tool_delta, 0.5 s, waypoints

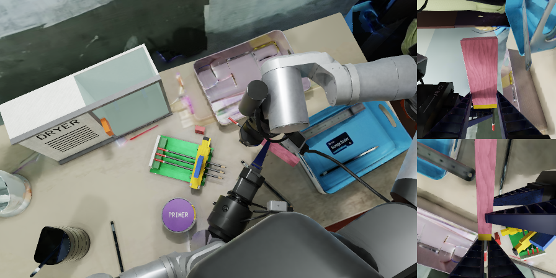R 106 829 230, -1 100 1, -58 0 -82, 7. L 143 824 191, 53 0 85, 0 100 0, 40. Camera 982, 0 97 25, 100 0 0

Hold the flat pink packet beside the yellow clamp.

R489503494500500500507 L500500499500500501460
